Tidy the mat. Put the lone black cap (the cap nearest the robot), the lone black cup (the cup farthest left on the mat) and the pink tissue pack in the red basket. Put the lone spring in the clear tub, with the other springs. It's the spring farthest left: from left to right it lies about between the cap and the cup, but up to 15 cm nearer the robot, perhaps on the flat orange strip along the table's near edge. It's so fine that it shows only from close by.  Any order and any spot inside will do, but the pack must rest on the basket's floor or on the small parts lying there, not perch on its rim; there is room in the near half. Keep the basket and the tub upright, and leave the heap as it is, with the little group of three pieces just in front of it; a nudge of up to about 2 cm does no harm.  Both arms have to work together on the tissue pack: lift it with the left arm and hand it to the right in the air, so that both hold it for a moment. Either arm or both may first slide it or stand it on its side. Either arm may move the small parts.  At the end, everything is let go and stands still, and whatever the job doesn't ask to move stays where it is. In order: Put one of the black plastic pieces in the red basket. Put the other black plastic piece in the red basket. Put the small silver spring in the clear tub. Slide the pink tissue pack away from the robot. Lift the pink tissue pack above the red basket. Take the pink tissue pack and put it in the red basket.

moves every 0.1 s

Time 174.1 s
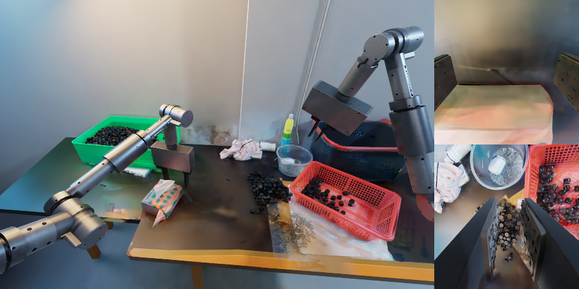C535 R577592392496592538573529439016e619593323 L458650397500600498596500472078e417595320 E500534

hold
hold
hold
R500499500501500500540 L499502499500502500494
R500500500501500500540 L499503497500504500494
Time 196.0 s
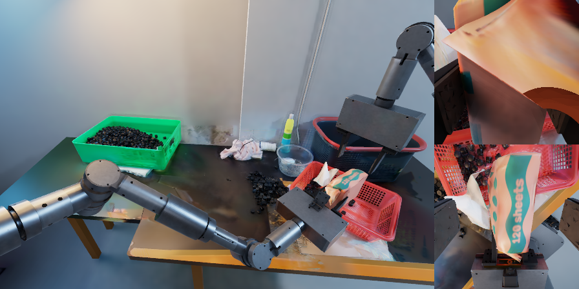C535 R594594360500600500559500419078e648578317 L584616352581500559559501419045e443572319 E500534

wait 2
R500519500e504509493
R500554497e512525477
R502560494e513527473
R502530495e506514486
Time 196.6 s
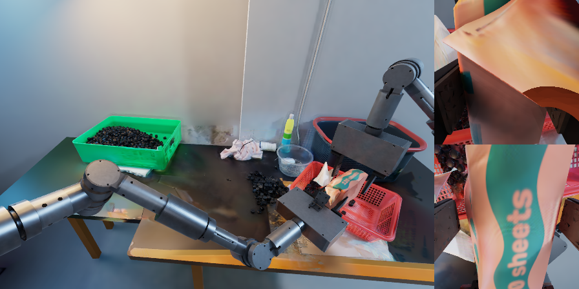C535 R595612358500600499558499419078e652585310 L584616352581500559559501419045e443572319 E500534

R500506499
hold
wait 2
R500500500500500500494
R500500500500500500494
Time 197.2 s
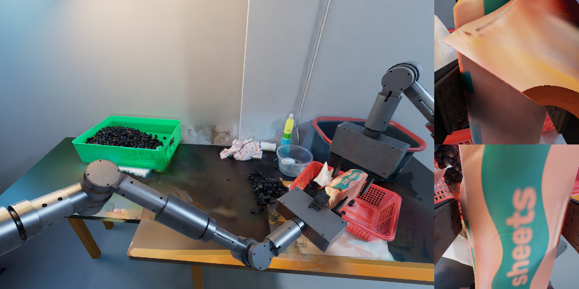C535 R595613358500600499558499419074e652586310 L584616352581500559559501419045e443572319 E500534

R500500500500500500488
R500500500500500500488
R500500500500500500488
R500500500500500500488
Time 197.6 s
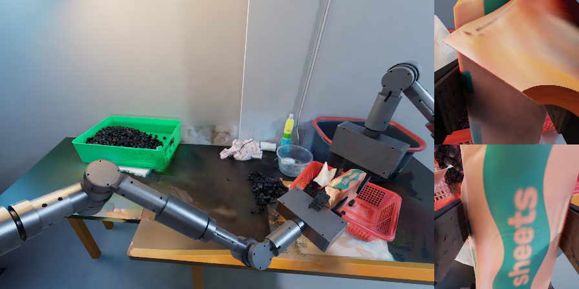C535 R594613358500600499558500419056e652586310 L584616352581500559559501419045e443572319 E500534

R500500500500500500488
R500499500500500500488
R500499500500500500488
R500500500500500500488
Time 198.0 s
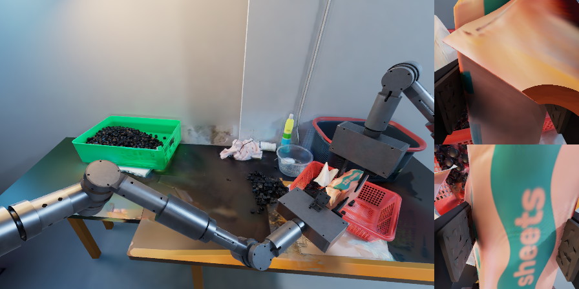C535 R594613358500600499558500419044e652586310 L584616351581500559559501419045e443572319 E500534

R500500500500500500488
R500500500500500500494
R500500500500500500494
R500500500500500500494
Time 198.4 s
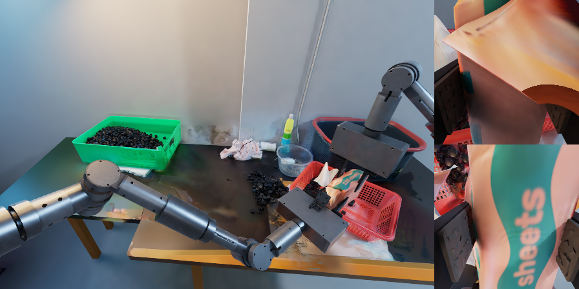C535 R594613358500600500558500419044e652586310 L584616351581500559559501419045e443572319 E500534

R500500500500500500504
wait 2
L500500500500500500533
L500500500500500500533
L500500500500500500516
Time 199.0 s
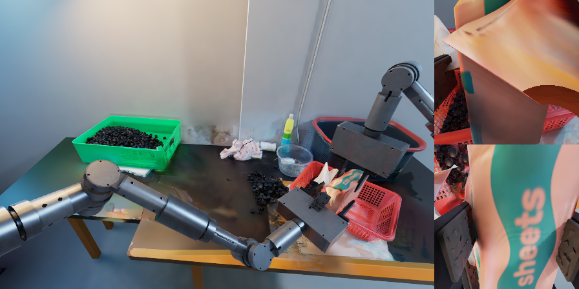C535 R594613358500600500558500419044e652586310 L584616352581500559559501419078e443572319 E500534

hold
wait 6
L496500497e497499502
L486501489e489500507
L474502481e480501511
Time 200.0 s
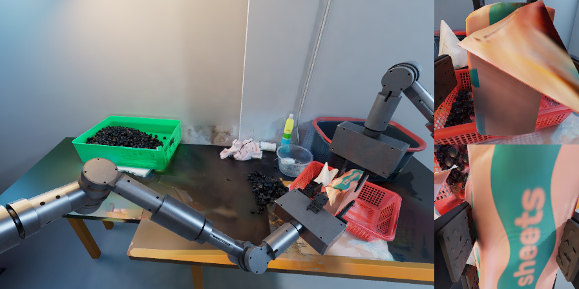C535 R594613358500600500558500419044e652586310 L581615348581499559559501419078e441572320 E500534

L467501478e476500513
L468499480e477500511
L478499488e484500507
L491500496e493500503
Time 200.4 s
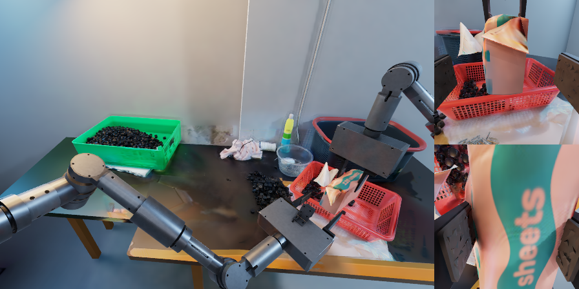C535 R594613358500600500558500419044e652586310 L570614341581499559559500419078e433572324 E500534

L498500500
hold
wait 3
R506500501500498499500e506495498
R522501505500493499500e521483491
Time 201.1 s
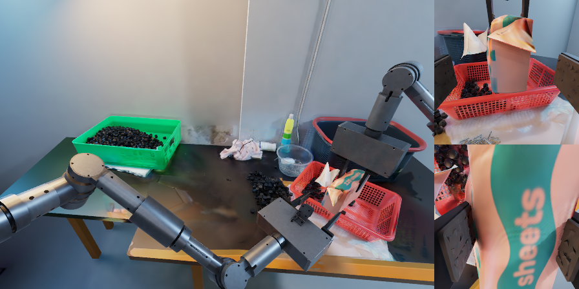C535 R597613359501600500561499421044e655583308 L570614341581499559559500419078e433572324 E500534

R541501509499490500500e537470481
R555498509499489500500e545460473
R560495507500490499500e544456469
R552493505501493500500e534461471
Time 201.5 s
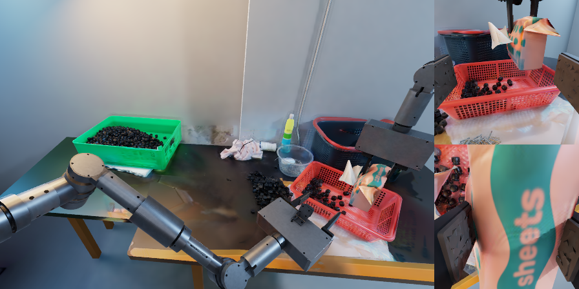C535 R618612363500600500574500432044e671569299 L570614341581499559559500419078e433572324 E500534

R534494502501496500500e521474480
R514498500e508490492
R503500500
hold
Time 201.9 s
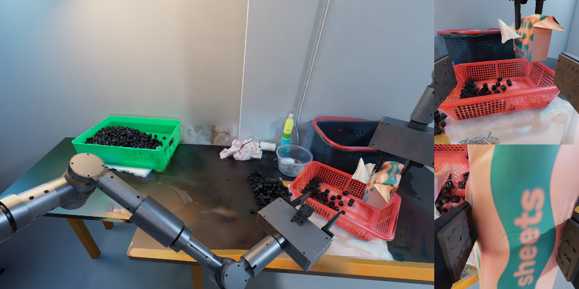C535 R625610363501600500575500433044e676564294 L570614341581499559559500419078e433572324 E500534

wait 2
R500525502e499511496
R500573502e498532487
R500582497e498535483
R500542494e499518490
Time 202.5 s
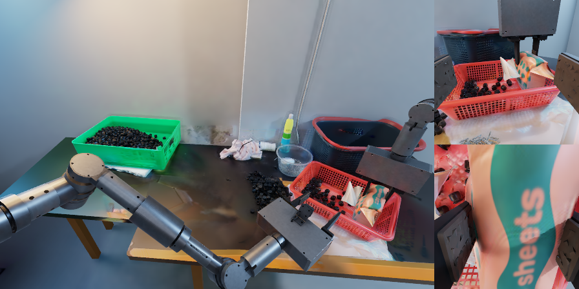C535 R625635362501600499575499434044e675573290 L570614341581499559559500419078e433572324 E500534

R500508498
hold
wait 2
R501503500
R500506500
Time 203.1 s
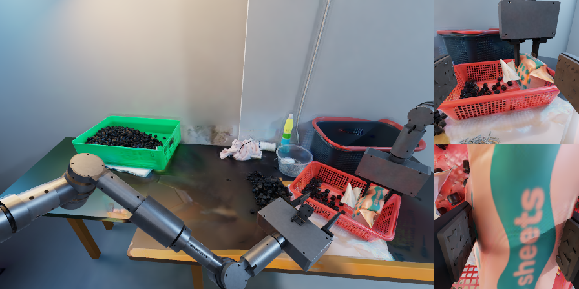C535 R625636363501600500575499434044e675574290 L570614341581499559559500419078e433572324 E500534

R500504500500500500527
R500501500500500500527
R500500500500500500511
hold
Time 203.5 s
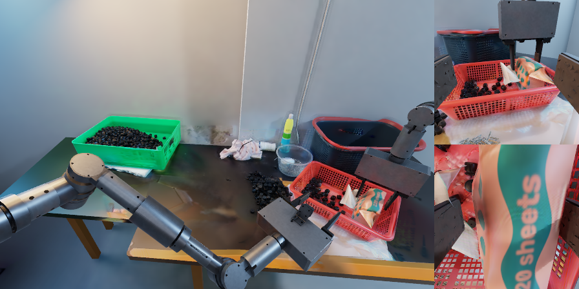C535 R625636363501600500575500434071e675574290 L570614341581499559559500419078e433572324 E500534

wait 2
R500494500
R500488500
R500485500
R500485500
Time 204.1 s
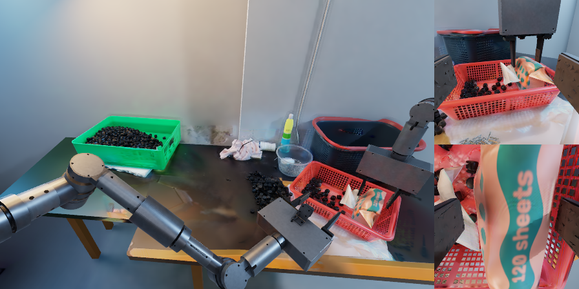C535 R625633363501600500575499434071e675573290 L570614341581499559559500419078e433572324 E500534

R500486500
R500492501
R500492501
R500488500
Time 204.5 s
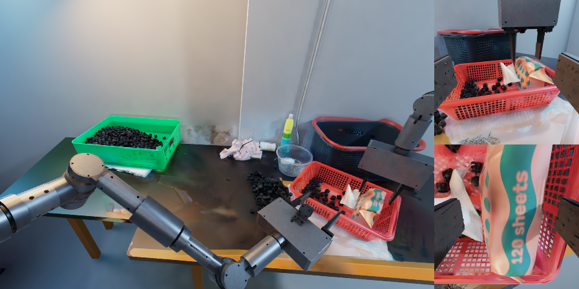C535 R625629363501600500576499434071e675572291 L570614341581499559559500419078e433572324 E500534

R500486500
R500485500
R500485500
R500487500
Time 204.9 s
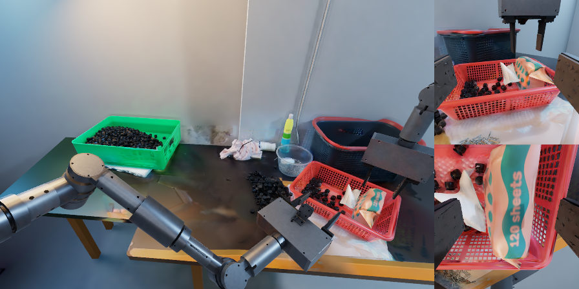C535 R625623363501600500575499434071e675570292 L570614341581499559559500419078e433572324 E500534

R500493500
hold
hold
hold
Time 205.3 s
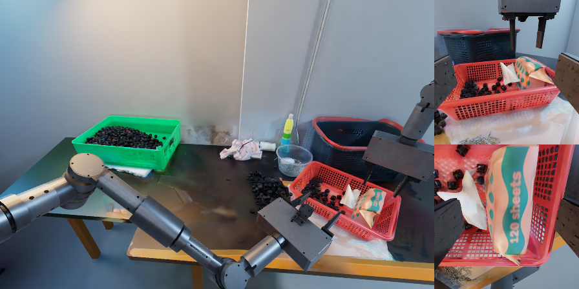C535 R625621363501600500575499434071e675569293 L570614341581499559559500419078e433572324 E500534

hold
hold
hold
hold
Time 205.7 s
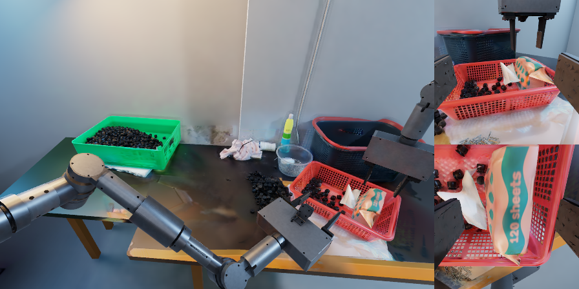C535 R625621363501600500575499434071e675569293 L570614341581499559559500419078e433572324 E500534

hold
hold
hold
hold
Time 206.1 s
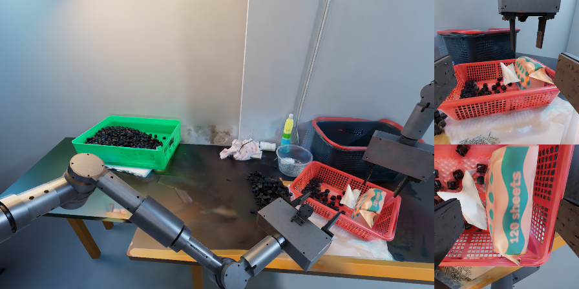C535 R625621363501600500575499434071e675569293 L570614341581499559559500419078e433572324 E500534

hold
hold
hold
hold
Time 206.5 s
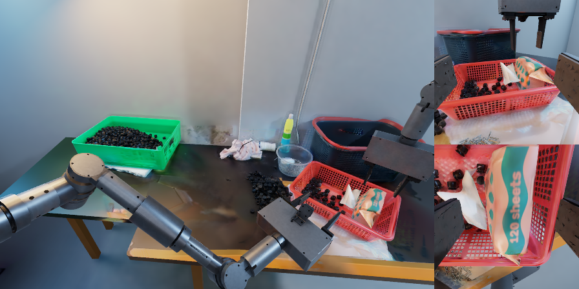C535 R625621363501600500575499434071e675569293 L570614341581499559559500419078e433572324 E500534

done
